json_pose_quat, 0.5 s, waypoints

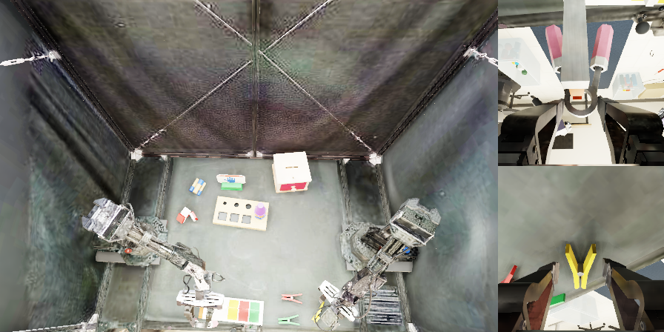R -230 -290 36, -27 25 -93, -70 -72 0, 48. L -293 171 158, -71 3 -70, -6 -100 2, 38. Camera -231 -4 1239, 44 2 -90, 3 -100 -1
{"right": {"position": [-0.230, -0.290, 0.036], "rotation": [0.069, -0.910, 0.369, 0.175], "gripper": 0.048}, "left": {"position": [-0.293, 0.171, 0.158], "rotation": [0.001, -0.922, 0.033, 0.386], "gripper": 0.038}}

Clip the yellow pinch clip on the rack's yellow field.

{"right": {"rotation": [0.069, -0.911, 0.369, 0.174], "gripper": 0.049}, "left": {"position": [-0.287, 0.172, 0.154], "rotation": [0.010, -0.920, 0.024, 0.391], "gripper": 0.000}}
